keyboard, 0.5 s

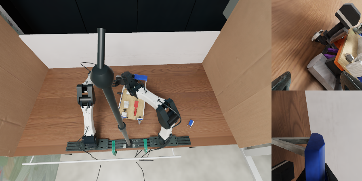R -53 774 590, -14 48 86, 7 -87 50, 17. L -156 907 618, 92 39 7, 32 -62 -71, 62. Camera 1010, 0 86 52, 100 0 0

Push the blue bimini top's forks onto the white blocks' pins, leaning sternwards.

R> a2 f1 s7 j1 x17 L> x1
